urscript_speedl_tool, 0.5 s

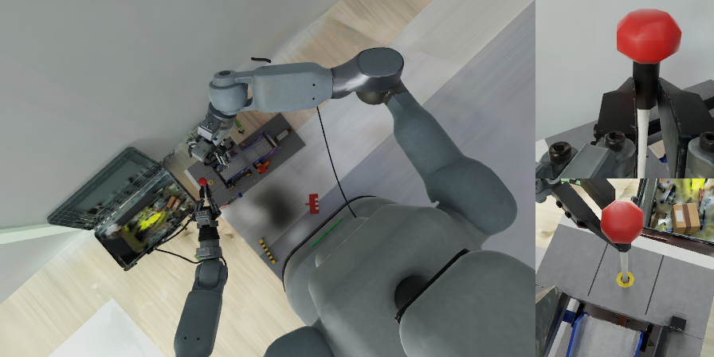R -201 902 94, -36 77 -53, -86 -6 51, 100. L -211 951 39, -13 17 98, 99 -1 13, 11. Camera 1283, 0 100 6, 100 0 0

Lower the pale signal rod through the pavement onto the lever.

speedl(in_tool([0.000, 0.000, 0.000, 0.00, 0.00, 0.00]), a=5) # right
rq_move(1) # right
speedl(in_tool([-0.026, 0.000, 0.005, 0.00, 0.00, 0.00]), a=5) # left
rq_move(255) # left
